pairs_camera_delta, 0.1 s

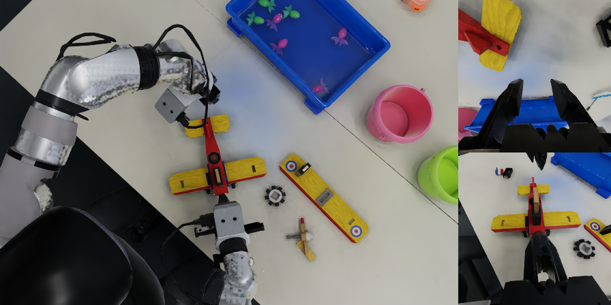R -12 92 822, -19 -72 67, 98 -21 5, 0. L -48 -131 859, 12 -1 99, -66 -75 7, 42. Camera 905, 0 -13 -99

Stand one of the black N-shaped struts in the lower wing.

R: position x=+0 y=+0 z=+0 | L: position x=-24 y=-20 z=+10 rotation rx=-0.2 ry=-1.0 rz=-11.0 grip=-1
